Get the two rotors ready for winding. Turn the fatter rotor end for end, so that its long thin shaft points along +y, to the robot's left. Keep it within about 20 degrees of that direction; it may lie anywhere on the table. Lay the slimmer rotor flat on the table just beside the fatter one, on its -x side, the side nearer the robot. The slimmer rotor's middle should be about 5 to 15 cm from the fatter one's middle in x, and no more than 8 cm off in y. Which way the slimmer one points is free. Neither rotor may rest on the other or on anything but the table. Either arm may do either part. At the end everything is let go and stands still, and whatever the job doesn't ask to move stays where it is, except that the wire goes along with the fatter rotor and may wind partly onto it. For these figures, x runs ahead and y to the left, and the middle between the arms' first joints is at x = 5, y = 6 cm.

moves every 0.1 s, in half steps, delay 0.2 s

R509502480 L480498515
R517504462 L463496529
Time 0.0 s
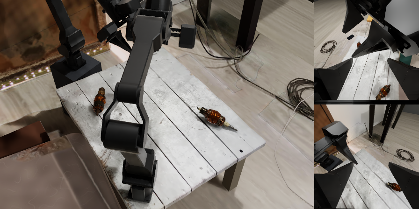C547 R507656456512561579599502483086 L491664453561565455440501420087

R527518464491496491500 L458510521505506502500
R533530480483492484500 L464526506513510506500
R550552492470484473500 L467552492522518510500
R558566498462478468500 L466566483527526512500
R567578497452468465500 L463580475533532515500
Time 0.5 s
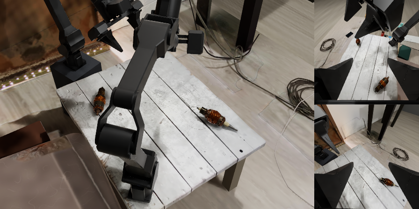C547 R515662449515568572599490488086 L482668456556570457435505424086

R570582496448464465500 L461584474535534516500
R571582488447460472500 L460586476536536516500
R566582486446456478500 L458584481536538516500
R563580478449452486500 L456578487536540516500
R559580472449450490500 L453574492536540518500
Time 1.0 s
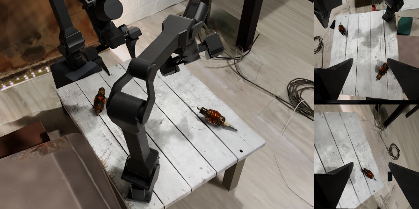C547 R533682447516589542590469530086 L473688451533589468415514449086

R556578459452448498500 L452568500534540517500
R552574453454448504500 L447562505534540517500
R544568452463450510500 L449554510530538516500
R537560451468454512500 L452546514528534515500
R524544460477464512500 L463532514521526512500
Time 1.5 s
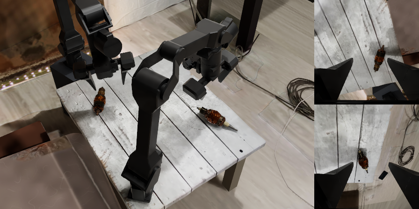C547 R546701438505600508565490575086 L461704452511599489401509486086

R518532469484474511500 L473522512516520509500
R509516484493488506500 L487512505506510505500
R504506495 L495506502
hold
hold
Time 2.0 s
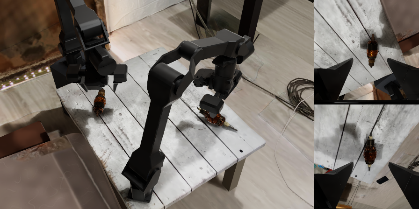C547 R550708432497600496549505587086 L456709454503600499400503501086

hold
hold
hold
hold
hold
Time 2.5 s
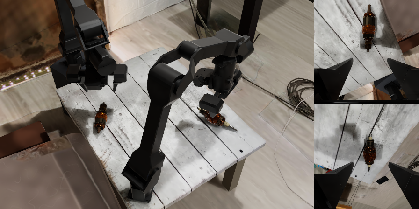C547 R551708432497600496549504587086 L456709454503600499400503501086

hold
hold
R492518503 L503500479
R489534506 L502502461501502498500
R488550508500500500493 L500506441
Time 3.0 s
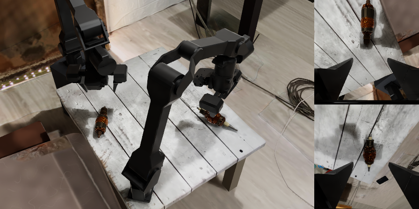C547 R550709432497600496550504587086 L456709453503600499400503501086

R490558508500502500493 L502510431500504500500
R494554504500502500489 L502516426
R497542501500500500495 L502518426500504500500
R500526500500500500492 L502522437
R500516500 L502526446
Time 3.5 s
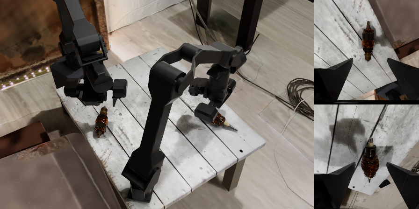C547 R548721433497600497551504586065 L456713436503600499400504504086

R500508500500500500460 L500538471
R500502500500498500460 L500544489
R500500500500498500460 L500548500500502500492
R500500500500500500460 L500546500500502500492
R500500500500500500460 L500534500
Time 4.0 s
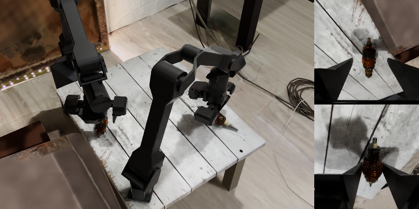C547 R548723433497600496550505586040 L456722430503600499400504504080

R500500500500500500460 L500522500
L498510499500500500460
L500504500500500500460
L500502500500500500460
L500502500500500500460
